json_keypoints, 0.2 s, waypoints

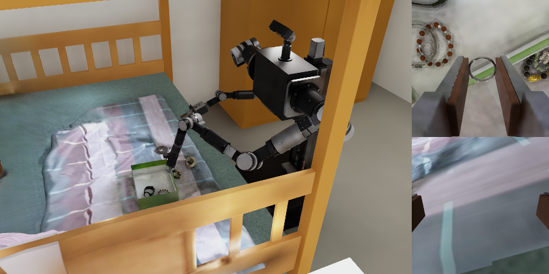R 401 -483 71, 93 -2 -37, -14 -94 -30, 74. L 635 54 119, 24 -15 -96, -50 -86 1, 18. Camera 959 1473 1308, -28 -78 -56, -94 34 0
{"right": {"points": [289.8, -481.1, 115.4, 407.5, -438.6, 84.8, 394.7, -527.4, 56.7]}, "left": {"points": [606.2, 71.9, 234.2, 625.6, 37.8, 119.2, 644.7, 70.4, 119.0]}}

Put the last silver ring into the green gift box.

{"left": {"points": [609.4, 70.2, 228.9, 630.3, 38.8, 113.8, 646.3, 66.2, 113.7]}}
